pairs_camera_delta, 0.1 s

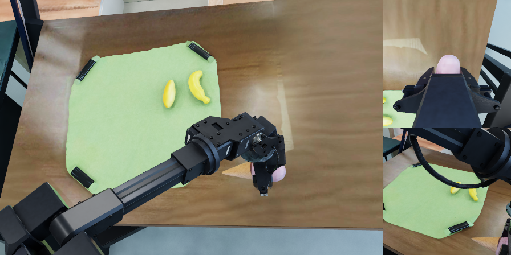R 112 66 703, 20 41 89, 0 91 -42, 42. Camera 730, -21 -41 -89

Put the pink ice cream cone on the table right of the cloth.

position x=+19 y=+12 z=+8 rotation rx=+0.7 ry=+1.4 rz=+3.3 grip=-10
